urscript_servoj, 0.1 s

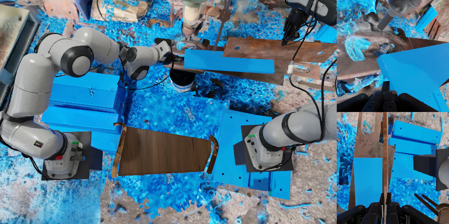R joints 21 -13 -28 -131 -5 103 92, 398 -561 258, -28 3 -96, -96 9 28, 6. L joints -28 57 -20 -106 23 205 -36, 466 -117 16, 28 -71 -64, -48 -69 55, 0. Camera -175 -17 1163, 28 -1 -96, -4 -100 0
servoj([0.3644, -0.2234, -0.4830, -2.2787, -0.0917, 1.8021, 1.6047]) # right
rq_move(237) # right
servoj([-0.4904, 0.9862, -0.3493, -1.8476, 0.4064, 3.5716, -0.6247]) # left
rq_move(255) # left

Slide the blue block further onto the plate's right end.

rq_move(255) # right
servoj([-0.5733, 1.0453, -0.3372, -1.7250, 0.3605, 3.5484, -0.6188]) # left
